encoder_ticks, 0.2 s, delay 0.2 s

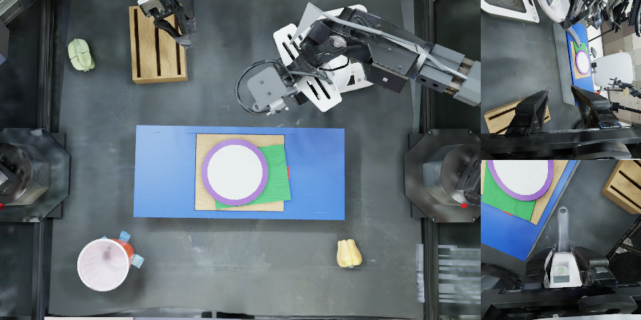R joints -30 4 9 14 68 -65, 158 -96 158, -12 23 -97, 85 53 2, 30. L joints 53 27 -15 -47 94 51, 249 86 182, -61 -45 -65, -76 11 64, 41. Camera -17 -1 848, 6 -1 -100, 0 -100 1
1706,2091,2150,2205,2825,1305,30,2654,2354,1876,1510,3114,2631,41

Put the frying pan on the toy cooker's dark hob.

1583,2100,2184,2237,2882,971,0,2653,2347,1866,1500,3112,2634,40
